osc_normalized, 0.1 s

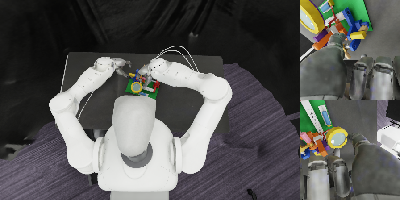R 426 -21 194, -34 10 -93, -87 -42 27, 34, tips -40 -78 197, -38 -119 197, -17 -77 100, 3 -78 93, 23 -84 83. L 547 84 112, -16 -34 -93, 99 -11 -13, 65, tips -52 59 201, -51 136 201, -20 75 101, 1 77 96, 18 80 85. Camera -9 -42 1240, 30 -2 -95, -2 -100 1

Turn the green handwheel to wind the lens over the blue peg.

[0.005, -0.021, -0.001, 0.046, 0.064, -0.083, 0.32, 0.000, 0.000, 0.000, 0.000, 0.000, 0.000, 0.000, 0.000, 0.000, 0.000, 0.000, 0.000, 0.000, 0.000, 0.000, 0.000, 0.000, 0.000, 0.000, 0.000, 0.000, -0.41, 0.000, 0.000, 0.000, 0.000, 0.000, 0.000, 0.000, 0.000, 0.000, 0.000, 0.000, 0.000, 0.000, 0.000, 0.000]
